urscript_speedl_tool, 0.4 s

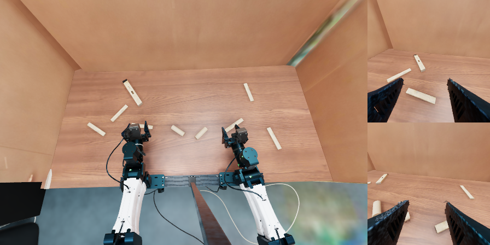R 216 738 224, -21 17 96, 98 1 22, 62. L -250 724 244, -15 20 97, 99 2 15, 76. Camera 917, -2 94 33, 100 2 0

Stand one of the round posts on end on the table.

speedl(in_tool([-0.008, -0.103, 0.028, 0.30, -0.19, -0.12]), a=5) # right
rq_move(75) # right
speedl(in_tool([0.021, -0.030, 0.114, 0.15, -0.32, -0.10]), a=5) # left
rq_move(31) # left
